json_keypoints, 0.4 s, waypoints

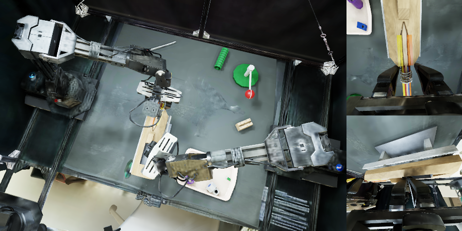R -138 66 139, 22 44 -87, -95 29 -9, 0. L 24 77 113, -29 1 -96, 0 100 1, 41. Camera -204 -40 936, 24 7 -97, 26 -97 0
{"right": {"points": [-163.8, 13.3, 243.4, -128.2, 63.3, 139.8, -147.3, 69.1, 137.9]}, "left": {"points": [58.9, 75.8, 227.6, 24.3, 107.6, 113.1, 24.4, 47.0, 112.3]}}

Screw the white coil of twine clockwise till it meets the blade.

{"right": {"points": [-164.5, 13.0, 244.2, -129.1, 63.2, 140.6, -148.2, 68.9, 138.8]}, "left": {"points": [59.7, 68.9, 247.2, 25.2, 107.0, 132.5, 25.3, 32.6, 131.9]}}
